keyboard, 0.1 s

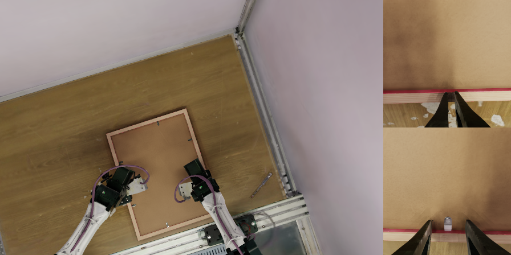R 50 1203 -120, 2 100 -2, -31 3 95, 27. L -261 1199 -137, -2 100 -1, 33 0 -95, 0. Camera 1233, 0 100 8, 100 0 0

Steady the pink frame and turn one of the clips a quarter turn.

R> s1 x4 L> s1
